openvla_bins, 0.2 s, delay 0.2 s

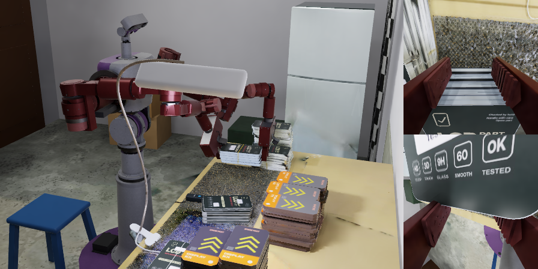R 81 78 2025, 33 61 72, -23 79 -57, 44. L 274 92 1977, -3 93 36, -28 34 -90, 45. Camera 865, 0 -94 -34

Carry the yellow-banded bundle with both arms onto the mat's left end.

124 135 132 128 128 128 122 124 135 132 128 128 128 122
